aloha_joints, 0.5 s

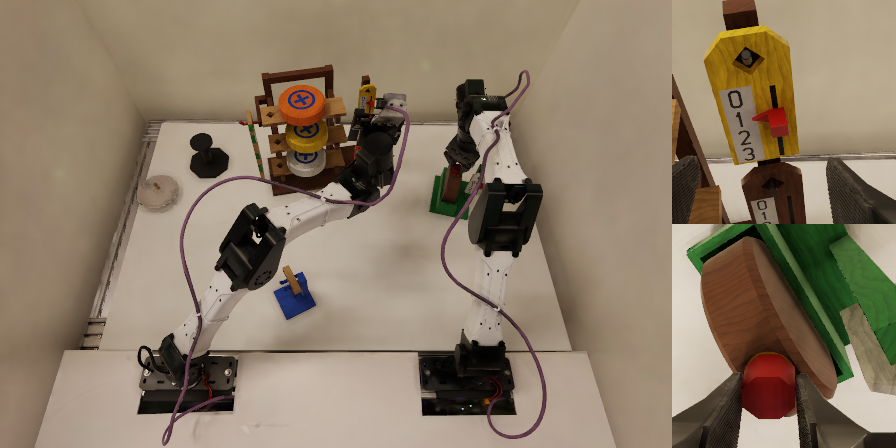R joints -1 132 130 -70 16 41, 495 -337 135, 28 -27 -92, -70 -71 0, 23. L joints -49 139 119 31 -51 16, 524 -96 287, 99 4 13, 5 -99 -11, 60. Camera -166 -8 964, 50 -1 -86, 0 -100 1
[-0.863, 2.422, 2.074, 0.543, -0.894, 0.271, 0.72, -0.015, 2.312, 2.263, -1.218, 0.277, 0.722, 0.27]

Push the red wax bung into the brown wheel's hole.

[-0.863, 2.422, 2.074, 0.543, -0.894, 0.271, 0.73, -0.015, 2.311, 2.260, -1.217, 0.277, 0.722, 0.54]
